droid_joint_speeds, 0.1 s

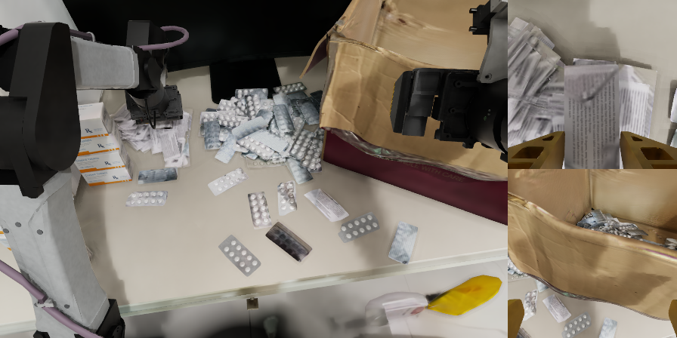R joints 23 51 64 -48 19 13, 269 -173 309, 84 2 -55, 1 -100 -1, 94. L joints 4 114 76 -21 -9 -11, 480 294 62, 51 20 -84, 31 -95 -4, 35. Camera -57 -6 573, 62 12 -78, 14 -99 -5

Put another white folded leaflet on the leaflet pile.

[0.00, 0.00, 0.00, 0.00, 0.00, 0.00, 0.00, 0.05, 0.07, 0.02, 0.05, 0.04, -0.01, 0.69]
